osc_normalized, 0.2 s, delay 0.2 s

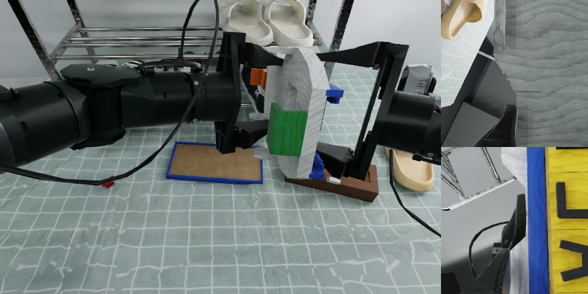R 262 -71 330, 54 83 -16, -41 9 -91, 94. L 301 -39 313, 39 -89 -24, 41 -7 91, 76. Camera 2 35 527, 69 0 -72, -1 -100 0

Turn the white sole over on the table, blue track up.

[0.000, 0.000, 0.000, 0.000, 0.000, 0.000, -1.00, 0.000, 0.000, 0.000, 0.000, 0.000, 0.000, -0.05]
